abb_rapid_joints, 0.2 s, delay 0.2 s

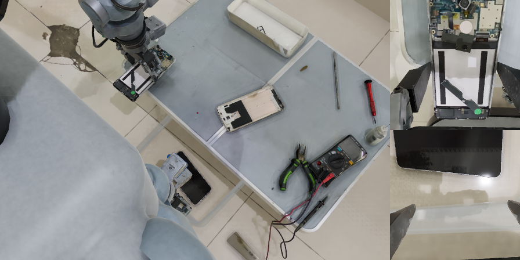R joints -64 62 -40 104 81 -15 73, 166 -41 57, 20 0 -98, -3 -100 0, 101. L joints -11 -32 69 -126 -151 15 -75, 310 168 304, 6 0 -100, 2 -100 0, 72. Camera 33 -239 1126, 28 24 -93, 66 -75 0
T_ROB_R: MoveAbsJ [-63.6,62.1,-39.9,104.1,81.3,-14.9,73.0], vmax, fine, tool0;
T_ROB_R: g_MoveTo 101.4;
T_ROB_L: MoveAbsJ [-11.3,-32.1,69.2,-126.1,-150.7,15.2,-74.9], vmax, fine, tool0;
T_ROB_L: g_MoveTo 71.6;

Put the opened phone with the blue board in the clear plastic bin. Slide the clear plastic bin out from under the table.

T_ROB_R: MoveAbsJ [-65.9,63.2,-36.2,105.1,91.6,-20.6,77.9], vmax, fine, tool0;
T_ROB_L: MoveAbsJ [-12.6,-28.0,73.5,-132.2,-144.9,22.0,-72.3], vmax, fine, tool0;
T_ROB_L: g_MoveTo 57.9;
